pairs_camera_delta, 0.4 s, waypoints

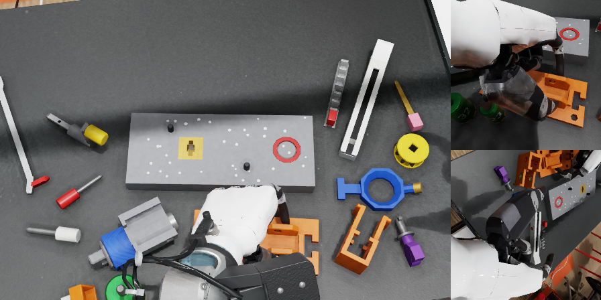R 243 -5 665, -91 8 41, 7 -94 34, 95, tips 12 46 184, 1 163 180, -11 82 116, -28 85 117, -46 87 119. L 70 104 757, 50 36 78, -6 92 -39, 35, tips 6 -76 185, -4 -129 181, -16 -83 118, -33 -83 117, -51 -87 118. Camera 769, 0 -39 -92

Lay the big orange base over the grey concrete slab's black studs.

R: position x=+0 y=+0 z=+0 rotation rx=+0.0 ry=+0.0 rz=+0.1 | L: position x=+0 y=-3 z=-7 rotation rx=+0.1 ry=+0.0 rz=+0.0 grip=-34
